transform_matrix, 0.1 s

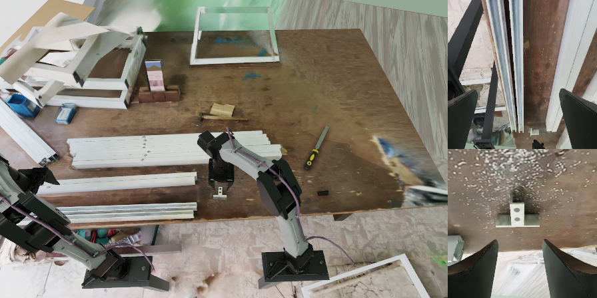R 279 -53 62, -1 0 -100, -6 -100 0, 46. L 213 522 177, 1 0 -100, 100 1 1, 85. Camera -120 -45 978, 53 -2 -85, -3 -100 1
right matrix: 0.998 -0.058 -0.009 0.279 -0.058 -0.998 -0.003 -0.053 -0.009 0.004 -1.000 0.062; gripper: 0.046
left matrix: -0.007 1.000 0.014 0.213 1.000 0.007 0.005 0.522 0.004 0.014 -1.000 0.177; gripper: 0.085

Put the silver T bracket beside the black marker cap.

right matrix: 0.998 -0.055 -0.010 0.279 -0.055 -0.998 -0.007 -0.049 -0.009 0.007 -1.000 0.042
left matrix: -0.007 1.000 0.014 0.213 1.000 0.007 0.005 0.522 0.005 0.014 -1.000 0.177; gripper: 0.087
